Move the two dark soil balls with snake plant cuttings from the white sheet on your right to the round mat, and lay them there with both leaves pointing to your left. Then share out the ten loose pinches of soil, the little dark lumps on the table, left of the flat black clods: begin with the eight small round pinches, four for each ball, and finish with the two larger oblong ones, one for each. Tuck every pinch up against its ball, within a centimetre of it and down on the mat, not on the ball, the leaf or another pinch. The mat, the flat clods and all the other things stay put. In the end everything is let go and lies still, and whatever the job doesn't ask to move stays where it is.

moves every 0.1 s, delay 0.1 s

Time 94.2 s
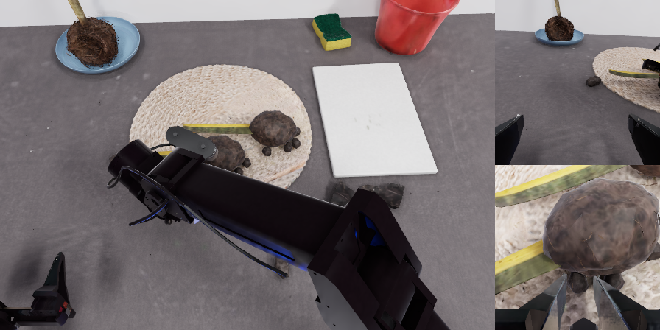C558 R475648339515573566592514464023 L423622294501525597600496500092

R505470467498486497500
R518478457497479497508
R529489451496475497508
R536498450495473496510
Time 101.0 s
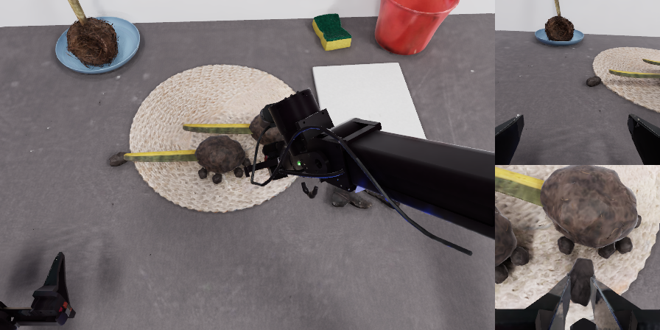C558 R513645344483582555595499531017 L423622294501525597600496500092

R497507509
R497508506
R497508505
R497508505
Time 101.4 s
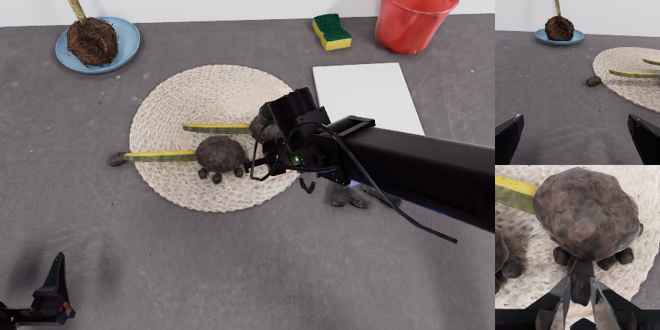C558 R513647346483582555595499531017 L423622294501525597600496500092

R497508505
R497508505
R498505504
R498502503
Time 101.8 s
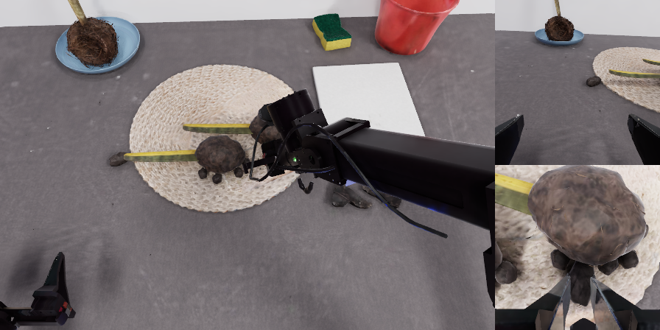C558 R512650348483582554595499531017 L423622294501525597600496500092

R497501502
R497501501
R498501501
R498501501
R498501501
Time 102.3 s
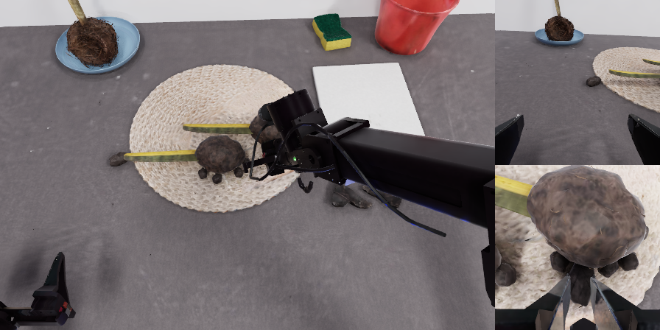C558 R512650348483582555595499531017 L423622294501525597600496500092

hold
hold
hold
hold
R500500500500501500514
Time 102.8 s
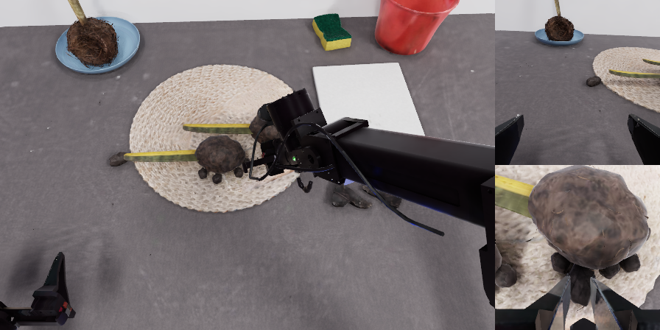C558 R512650348482582555595499531017 L423622294501525597600496500092

R500500500500501500513
R500500500500501500508
hold
hold
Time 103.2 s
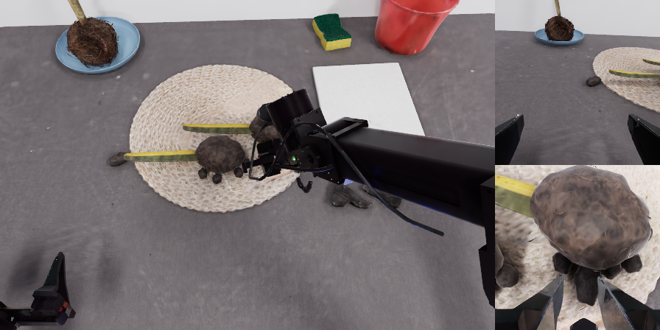C558 R512650348482582554595500532028 L423622294501525597600496500092

hold
R501494496 L501502510497505502500
R502488493 L503503520494510504500
R503476486500497500507 L507499533494518507489
R504467481500494500507 L509495543495523509489
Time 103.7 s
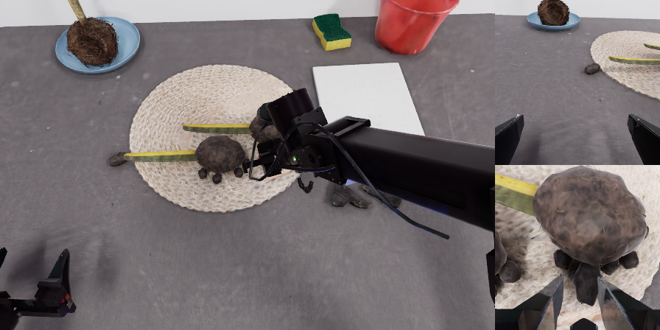C558 R512646346482582554595499532031 L423626300509537592600498491087

R506456477500489500540 L509496547494525510486
R508452474499486500540 L508498546493526511491
R509457476498486500540 L508504544490526511488
R509464479497488499524 L508509541488526511492
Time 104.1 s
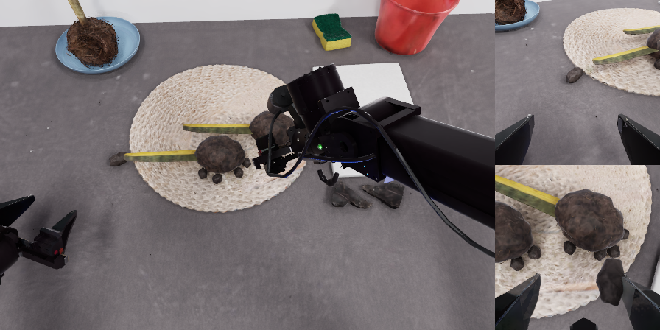C558 R516627339475581553590499544080 L425626319532550580592506460070

R506474483497491499512 L508512539487526510488
R504481487498494499500 L509513538486526510492
R502491492499497500500 L511516536485526509488
R501497495 L511518534485525509492
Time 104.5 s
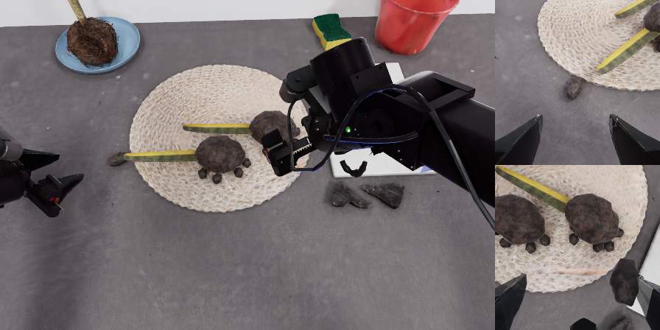C558 R518619335472582550587499550091 L426629337545567559574508434055

R500499497 L514525527484525509492
R500500497 L516529521485524509495
R500500497 L514530508489515505500
R500500497 L511527500493507502500
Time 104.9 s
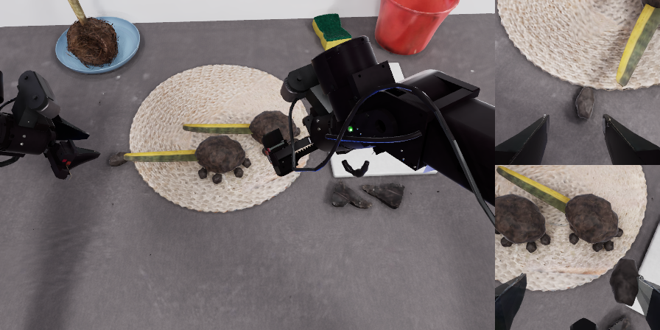C558 R518619335472582550586499550091 L432638347551579534552503415047

R500500498 L507515498497503500500
L502507499
L501503499
L501504498
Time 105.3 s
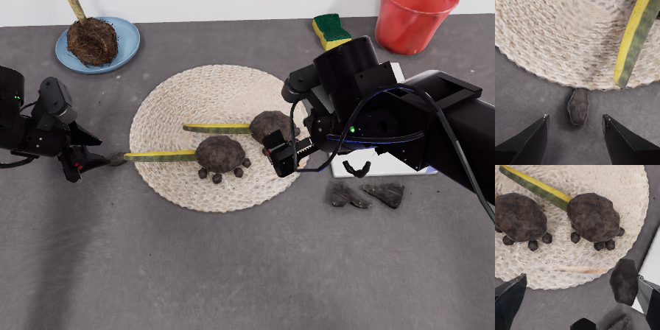C558 R518619334471582550586500551091 L433641347551580532551502414047

L501504498
L501504498
L501503498
L501502498
hold
